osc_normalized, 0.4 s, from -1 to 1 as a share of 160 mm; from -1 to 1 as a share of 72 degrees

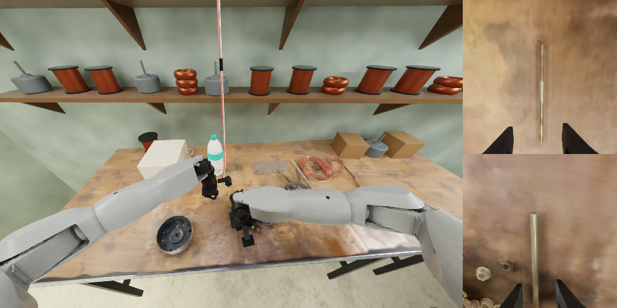R 429 5 14, 3 -15 -99, -17 97 -15, 24. L 554 151 69, 3 -14 -99, -99 -13 -1, 35. Base. Camera 155 62 672, 77 0 -64, 0 -100 0

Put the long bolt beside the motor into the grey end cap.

[-0.001, 0.007, -0.008, 0.004, 0.003, 0.000, 1.00, 0.000, 0.000, 0.000, 0.000, 0.000, 0.000, 0.21, 0.000, 0.000, 0.000]
